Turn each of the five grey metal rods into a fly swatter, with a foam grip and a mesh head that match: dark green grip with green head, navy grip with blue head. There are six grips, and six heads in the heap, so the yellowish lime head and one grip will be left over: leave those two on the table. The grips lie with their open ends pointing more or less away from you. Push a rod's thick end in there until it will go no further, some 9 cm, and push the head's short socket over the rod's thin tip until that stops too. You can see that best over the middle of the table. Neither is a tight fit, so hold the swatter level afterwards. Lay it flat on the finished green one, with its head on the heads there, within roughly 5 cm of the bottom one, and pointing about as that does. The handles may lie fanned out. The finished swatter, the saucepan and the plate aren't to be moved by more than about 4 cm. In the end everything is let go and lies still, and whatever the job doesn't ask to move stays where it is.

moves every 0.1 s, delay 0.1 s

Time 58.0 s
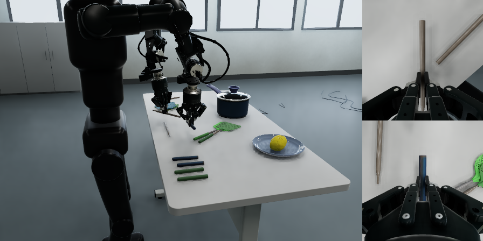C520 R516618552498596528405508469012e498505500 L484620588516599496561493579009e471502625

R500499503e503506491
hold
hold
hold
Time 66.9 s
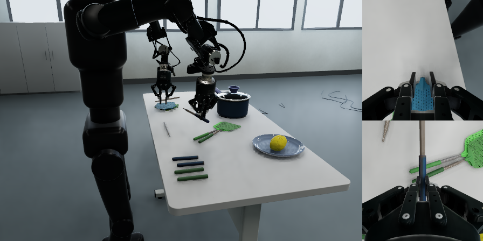C520 R526604533493596527412507453012e498495485 L478619621497596473600500491025e459494641

R503496499 L499507501
R503497499 L499507501
R503497499 L499504500
R502498499e499496504
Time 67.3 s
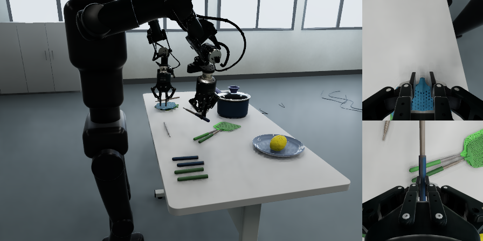C520 R526603533493596527412507452012e498493485 L477622621497596473600500491025e460497641

R502498500e499497504
R502499501
R502499501
hold
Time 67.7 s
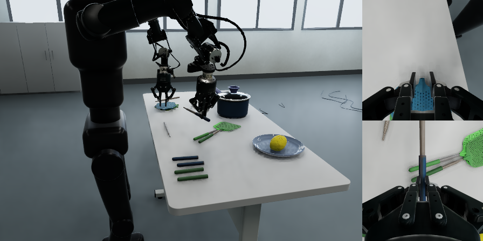C520 R527602533494596527412508452012e498493486 L477622621497596473600500490025e460497641

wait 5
L500503500
L500506500
L500506500
L500506500
